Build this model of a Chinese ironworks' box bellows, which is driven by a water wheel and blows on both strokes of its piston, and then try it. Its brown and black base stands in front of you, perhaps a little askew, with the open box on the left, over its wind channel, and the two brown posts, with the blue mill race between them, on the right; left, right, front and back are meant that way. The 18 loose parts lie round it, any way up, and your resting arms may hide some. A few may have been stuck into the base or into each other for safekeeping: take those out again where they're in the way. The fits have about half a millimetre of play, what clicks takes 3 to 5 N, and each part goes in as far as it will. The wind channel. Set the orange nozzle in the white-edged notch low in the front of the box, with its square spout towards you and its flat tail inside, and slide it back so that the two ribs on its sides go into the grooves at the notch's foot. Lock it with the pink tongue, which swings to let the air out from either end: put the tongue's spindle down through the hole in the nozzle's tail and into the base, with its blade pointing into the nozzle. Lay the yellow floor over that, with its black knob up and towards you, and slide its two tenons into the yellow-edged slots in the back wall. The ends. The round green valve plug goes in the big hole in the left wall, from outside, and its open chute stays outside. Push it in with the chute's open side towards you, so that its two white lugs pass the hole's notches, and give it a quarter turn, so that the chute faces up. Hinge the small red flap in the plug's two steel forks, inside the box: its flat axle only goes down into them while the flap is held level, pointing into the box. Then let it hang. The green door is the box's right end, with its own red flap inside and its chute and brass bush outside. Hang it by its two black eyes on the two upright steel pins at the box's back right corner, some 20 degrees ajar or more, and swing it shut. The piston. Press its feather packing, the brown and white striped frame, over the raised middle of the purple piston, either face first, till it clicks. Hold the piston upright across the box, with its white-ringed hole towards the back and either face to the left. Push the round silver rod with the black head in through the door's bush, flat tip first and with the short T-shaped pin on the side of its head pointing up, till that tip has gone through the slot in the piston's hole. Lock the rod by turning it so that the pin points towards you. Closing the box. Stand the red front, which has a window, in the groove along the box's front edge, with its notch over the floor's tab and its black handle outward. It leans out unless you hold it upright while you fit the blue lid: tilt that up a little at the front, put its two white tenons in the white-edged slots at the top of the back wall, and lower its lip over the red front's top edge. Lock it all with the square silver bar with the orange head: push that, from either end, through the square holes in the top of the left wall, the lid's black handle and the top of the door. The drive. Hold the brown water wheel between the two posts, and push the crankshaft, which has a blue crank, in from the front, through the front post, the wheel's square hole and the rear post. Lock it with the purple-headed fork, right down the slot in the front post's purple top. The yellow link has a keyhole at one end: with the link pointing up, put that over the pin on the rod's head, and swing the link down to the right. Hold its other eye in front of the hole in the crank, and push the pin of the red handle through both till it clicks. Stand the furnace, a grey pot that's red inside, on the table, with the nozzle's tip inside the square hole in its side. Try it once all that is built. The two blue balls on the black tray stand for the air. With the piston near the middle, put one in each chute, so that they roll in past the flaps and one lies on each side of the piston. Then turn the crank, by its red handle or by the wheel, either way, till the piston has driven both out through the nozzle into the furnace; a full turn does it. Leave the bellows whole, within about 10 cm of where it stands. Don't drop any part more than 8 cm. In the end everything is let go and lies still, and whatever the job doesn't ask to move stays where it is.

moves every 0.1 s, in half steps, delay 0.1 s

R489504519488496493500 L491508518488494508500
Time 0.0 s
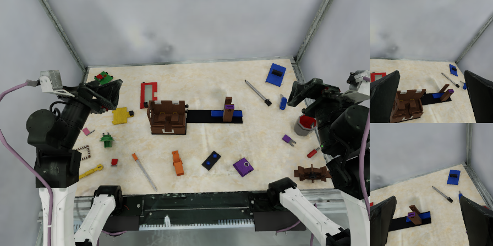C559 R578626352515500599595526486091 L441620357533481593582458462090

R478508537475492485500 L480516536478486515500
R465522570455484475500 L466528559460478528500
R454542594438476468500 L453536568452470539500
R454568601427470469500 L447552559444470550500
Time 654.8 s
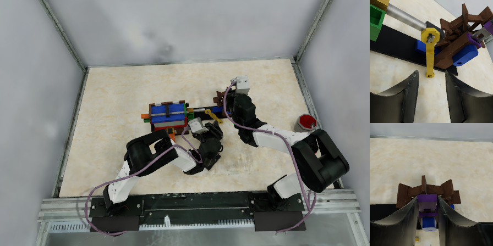C559 R538698402495517598600500505025 L519719380504506600580440500036

R502510499
R502508499
R502508499
R501508497
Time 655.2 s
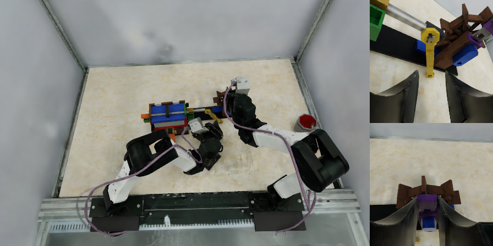C559 R538698402495516599600500505025 L519719380504506600580440500036

R501508497
R501508497
R501508497
R503506496
R503502496
R503502496
R503500496
R503500496
R503500496
R503502496
R503504496
R503506496
R503508496
R503510496
R503512496
R503512496
R503512496
R503512496
R503512496
R503512496
R503512496
R503512496
R503510496
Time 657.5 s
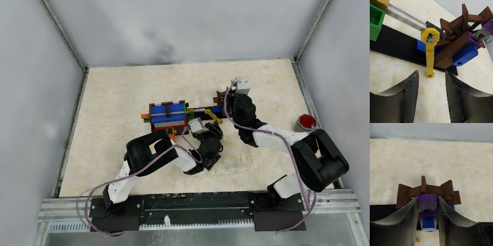C559 R538698402495516599600500505025 L519719380504506600580440500036

R503510496
R503510496
R501510497
R501510497
R501510497
R501510497
R501510497
R501510497
R501510497
R501508497
R501508497
R501506497498498496490
R501502497497496495490
R504498498498496496490
R504496498499496494490
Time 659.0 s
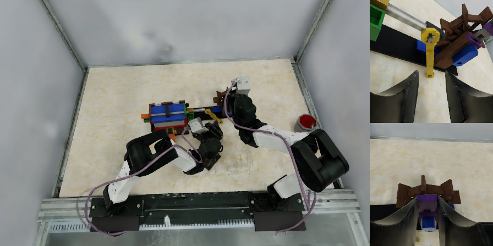C559 R539698402495516599600501505025 L519719380504506600580440500036

R502496499
R499486498
R500488500
R500490500
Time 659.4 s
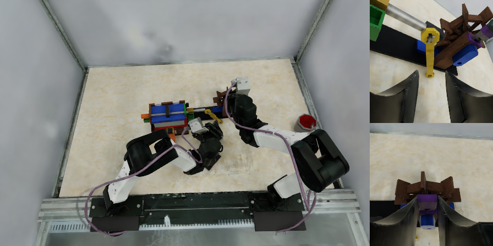C559 R539700402493519598600499507025 L519719380504506600580440500036

R500494500
R500496500
R500498500
R500500500
hold
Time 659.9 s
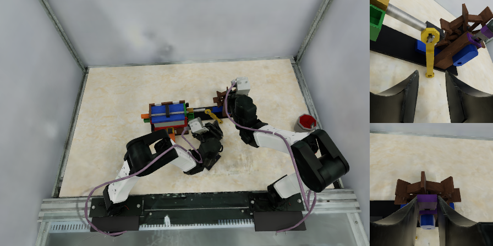C559 R539700402493518598600499507025 L519719380504506600580440500036

hold
hold
hold
hold
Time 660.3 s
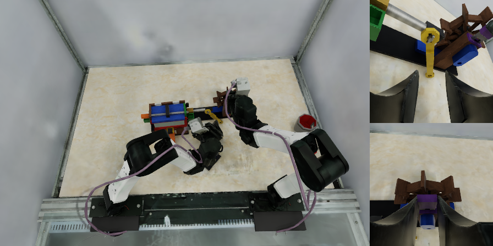C559 R539700402493518598600499507025 L519719380504506600580440500036

hold
hold
R503496501
R503496501
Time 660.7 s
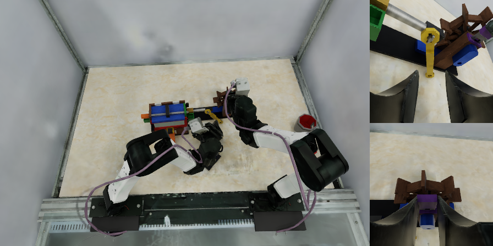C559 R539700402493518598600498508025 L519719380504506600580440500036

R503496501
R503496501
R503496501
R503496501
R503500501
R504502503
R502508504
R501512502
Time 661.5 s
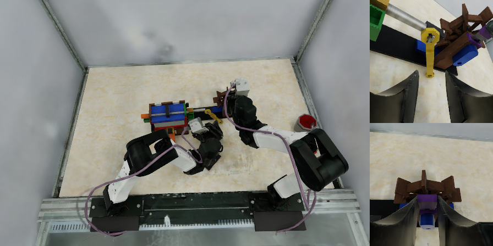C559 R539701402493517598600497508025 L519719380504506600580440500036

R499514503
R499518503
R499520503
R499526503
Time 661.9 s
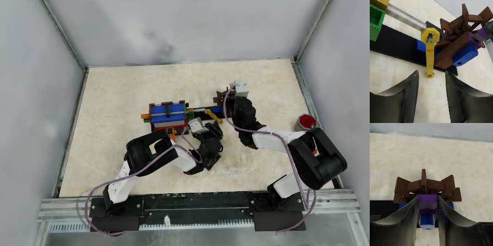C559 R539701402493516599600497507025 L519719380504506600580440500036

R499528503
R499530503
R499520503
R499516503
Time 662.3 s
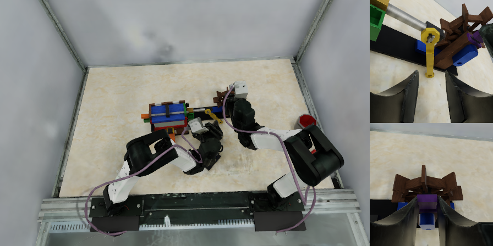C559 R538703402494516599600496507025 L519719380504506600580440500036

R499516503
R498514501
R499514503
R499514503
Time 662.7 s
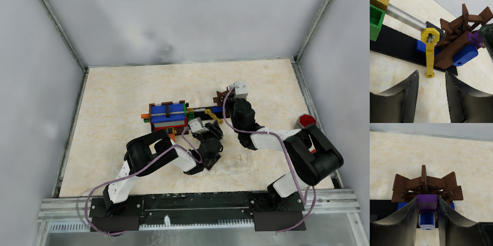C559 R538704402494516599600496507025 L519719380504506600580440500036

R498514501
R498512501
R500512500
R500512500
R498512501
R498510501
R498510501
R498508501
R498508501
R498508501
R498506501
R500506500
R500506500
R498506501
R498506501
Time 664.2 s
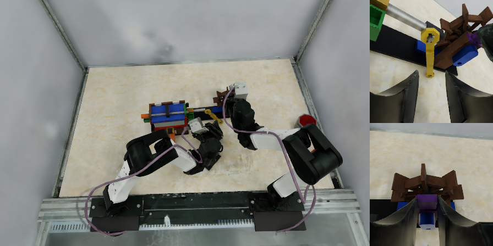C559 R539704402494516599600497507025 L519719380504506600580440500036

R498506501
R498506501
R498506501
R498504501
R498500501
R498500501496498502521
R498500501496498502521
R498498501498498501520
R491476504505498506500
R488476503505496506500
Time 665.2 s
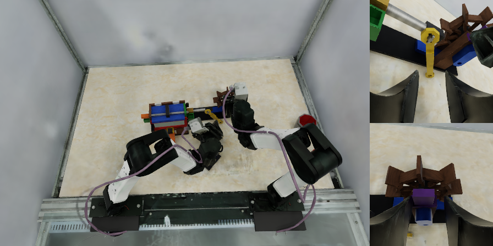C559 R540707401495520598600495506045 L519719380504506600580440500036

R488478503505496506500
R490478503507496505500
R492470479506498504500
R496460455506498504500
R518452427503506505500
R538442410501514511500
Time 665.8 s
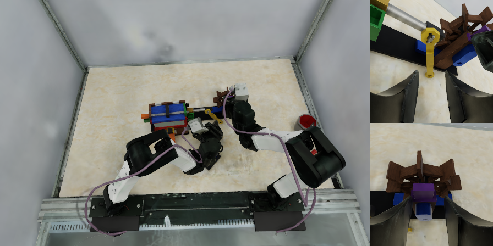C559 R540707396494523597600494508045 L519719380504506600580440500036

R572442411498530514495 L504506505
R596454410492540515495 L508512512502498499500
R615482412485548514500 L511518519
R625504410478550513500 L514522524503494501500
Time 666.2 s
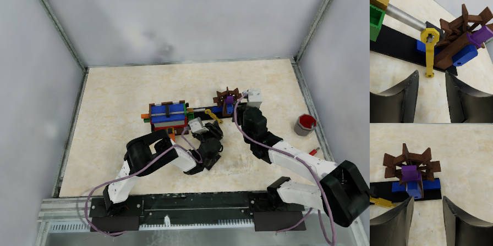C559 R551697382504524597600502495041 L520719380504506600579439500036

R634520410473554513500 L514526529504494503500
R643526410472558511500 L510522531504492505500
R642526413473560513500 L508520530504492505500
R637522415476558514500 L503516530504492505500
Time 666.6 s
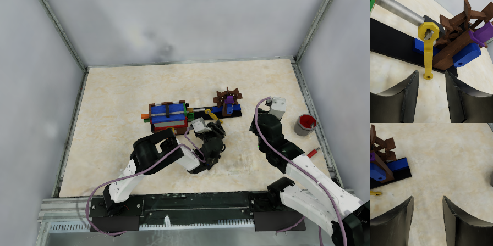C559 R571702368527540588595504469041 L522722383503504600579439500036

R632522420478556515500 L499514530504494503500
R621526423481552516500 L496514529502494504500
R607536432482546518500 L496512529502494504500
R596542442485540519500 L501512529
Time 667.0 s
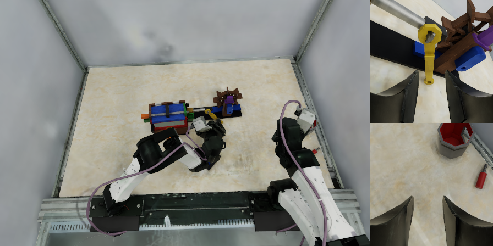C559 R594707353551554567578503438041 L522723386501503600579439501036

R591556453487534515500 L502512526
R585570460486530513500 L499512525
R577582480489518510500 L498512523
R578578504497512504500 L501510520
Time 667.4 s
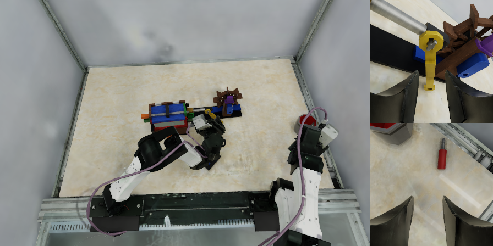C559 R609721340559569542558499419041 L522723389499503600579439502036

R561548530509500496500 L504512518
R548516548518492487500 L505512515
R540484558524488481500 L504514513
R539472557526490481500 L502516513
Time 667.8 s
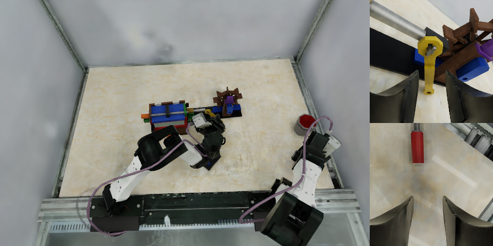C559 R613733338556575536556498417041 L522722390499502600579438502036

R534476548521494483500 L501516511498502505500
R532480538517496485500 L501516511
R527480533517496485500 L502514508
R526478530517496485500 L503508505
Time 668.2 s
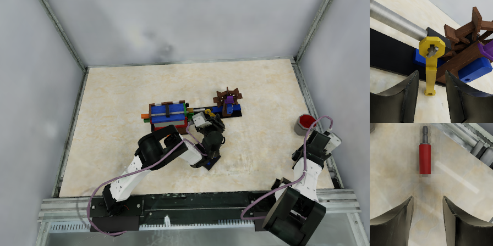C559 R615733341556573538557499418041 L522724391500503600579439502036

R523476529515496486500 L503504501
R522476527515496486500
R522474527514498487500
R522474527514498487500
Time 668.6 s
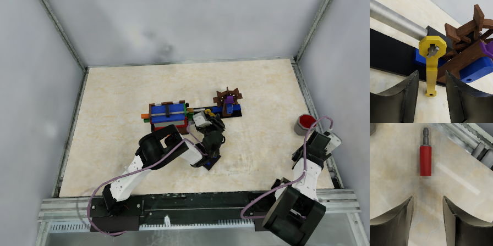C559 R615734341556572540557500418041 L522724391500503600580440502036

R521476525514498487500
R518480523512498488500
R512484516509500491500
R510488511506500495500
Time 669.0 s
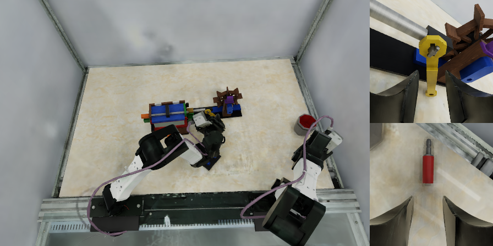C559 R617732344559568543558501419041 L522724391500503600580440502036

R505492506
R504496503
hold
hold
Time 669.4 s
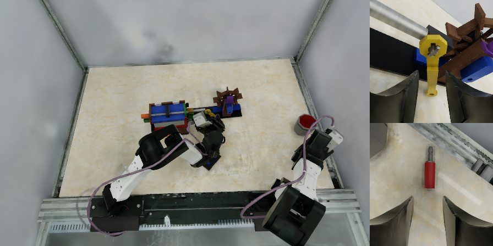C559 R618731345560566545558502419041 L522725391500503600580440502036

hold
hold
R505506502 L500498500500498500490
R510512506 L500498500500498500490
R517516512498502501500 L500498500500500500486
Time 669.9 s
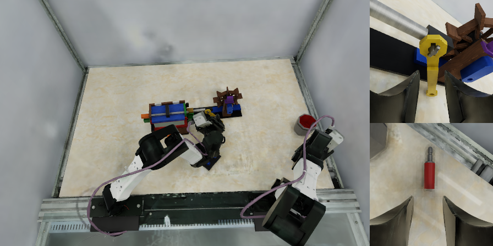C559 R619731345560567544558501418041 L522725391500503600580441502027

R519514515 L500498500502500499492
R520512517 L502498499502500499490
R521504521505502496500 L500498500502500499494
R519506520505500497500 L500496500502500499491
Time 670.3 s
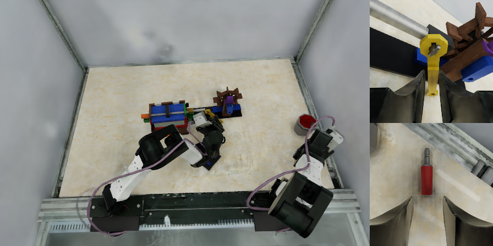C559 R621735346560569541557500418041 L522725391500503600581441502015

R516508519505500497500 L500498500502500499494
R512502514505500497500
R511502513505500497500 L500498500499500498488
R510506511 L500500500499500498488
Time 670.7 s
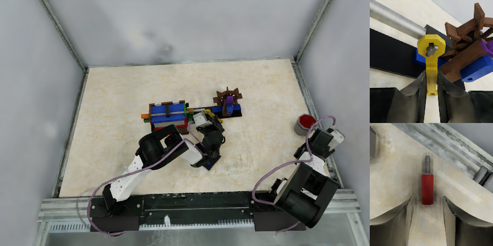C559 R623736348561568542556501417041 L522724391500503600581441501013

R506508508 L500500500499500498488
R504510507
R504506507
R504506507502498499492
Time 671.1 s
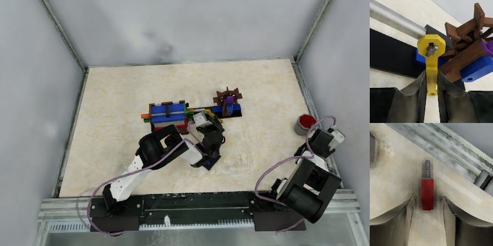C559 R624737348561567542556501417041 L522724391500503600581441501013

R503506505502498499492
R502504504502498499495
R499504503
R499504503
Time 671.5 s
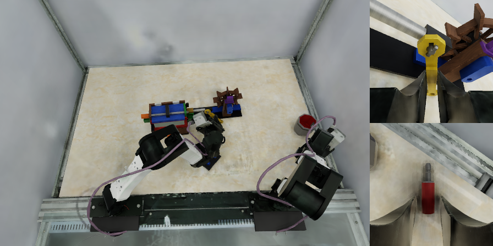C559 R625738349561566542556501417033 L522724391500503600580440502013

R498506501
R498506501
R497504499
hold
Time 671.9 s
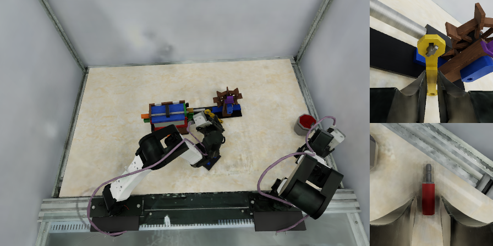C559 R625738349561566543557501418033 L522725391500503600580440502013

hold
hold
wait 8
R497502499498500501491
R497502499498500501491
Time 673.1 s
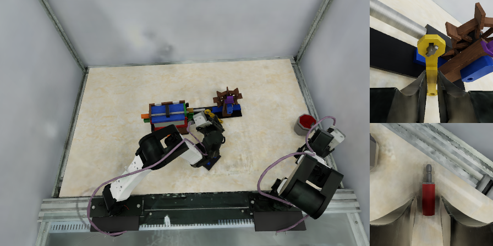C559 R625738349561566543557501418031 L522725391500503600580440502013

R497502499499500503493
hold
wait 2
R497502499498500501494
R497502499498500501494
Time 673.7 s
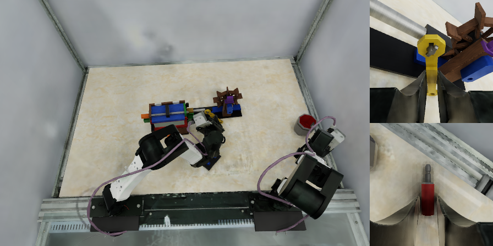C559 R625738349562566543557501418023 L522725391500503600580441502013

hold
hold
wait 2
R498500501501500502494
R500502500501500502494
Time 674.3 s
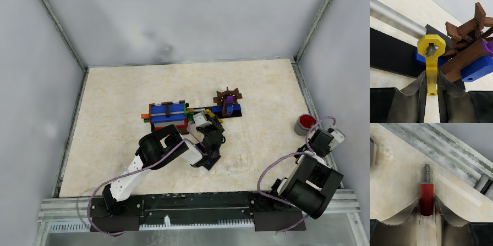C559 R625738349562566542556500417018 L522725391500503600580441502013

R498500501501500502495
hold
hold
R498502501501500502507
R498502501501500502490
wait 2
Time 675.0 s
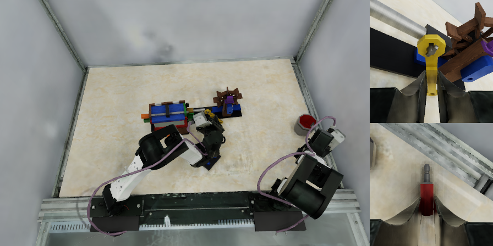C559 R625738349562566542556500417017 L522725391500503600580441502013

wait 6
R496484500 L503496501502500490490
R490466498 L504494500501498479490
R480444496 L509492500503498470490
R480424496 L510490502502498463490
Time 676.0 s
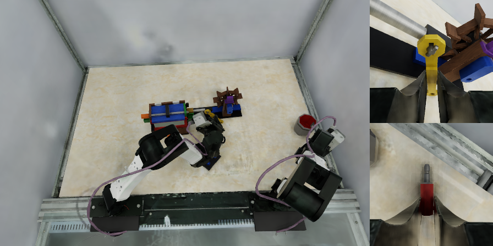C559 R622737348557570542557503418016 L523724391501503600577436502013

R462400505505490497490 L510488502503496461490
R444390503509480505490 L510486502504494458490
R409398505511464517490 L510486502504494458490
R379414508514448529490 L508484503506494457490
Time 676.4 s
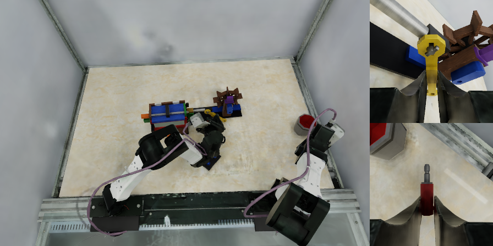C559 R613722349550569552564510424016 L524723392501503600566425502013

R356442515514436538490 L508484503505492455490
R346460522514430542490 L506484504505492455490
R343470534518428542490 L506482504507490454490
R346472544524428540490 L506482504507490454490
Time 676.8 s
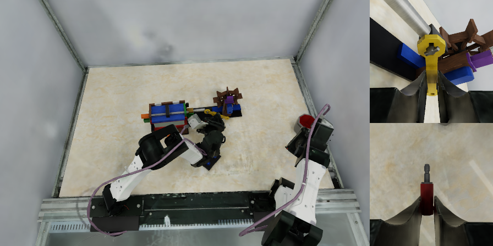C559 R589717351513575565580531449016 L525721392500503600551414502013

R353474559529432537490 L506484504505490460490
R359482567532436538490 L505488502505492464490
R370494579533444535490 L504492500504492471490
R381500589534450532490 L503494501505494478490
